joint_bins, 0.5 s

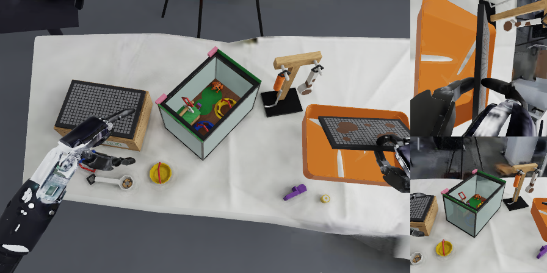R joints -9 -59 7 -93 39 -8 11, 411 -355 144, 64 32 -70, 70 12 70, 5, tips 20 8 146, 12 43 143, 0 30 93, -13 21 91, -33 33 92. L joints -13 45 -13 -108 -20 12 -26, 383 177 124, 34 -86 -38, 81 5 59, 94, tips 17 -30 146, 27 88 135, 28 31 78, 40 30 74, 52 31 72. Camera 143 -19 770, 37 5 -93, 12 -99 0

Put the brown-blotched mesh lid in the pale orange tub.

121 132 131 140 127 127 131 0 128 128 128 128 128 128 128 128 128 128 128 128 128 128 128 128 128 128 128 128 128 128 255 128 128 128 128 128 128 128 128 128 128 128 128 128 128 128
